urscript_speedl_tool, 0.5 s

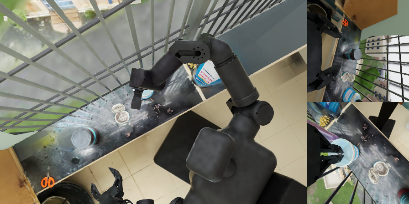R -58 1275 212, 1 99 11, -98 -1 18, 7. L -256 1177 -241, -57 59 58, 73 4 68, 103. Camera 1407, 0 100 9, 100 0 0

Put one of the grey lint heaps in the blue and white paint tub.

speedl(in_tool([0.025, 0.001, 0.130, 0.00, 0.00, 0.00]), a=5) # right
rq_move(255) # right
speedl(in_tool([0.000, 0.000, 0.000, 0.00, 0.00, 0.00]), a=5) # left
rq_move(0) # left
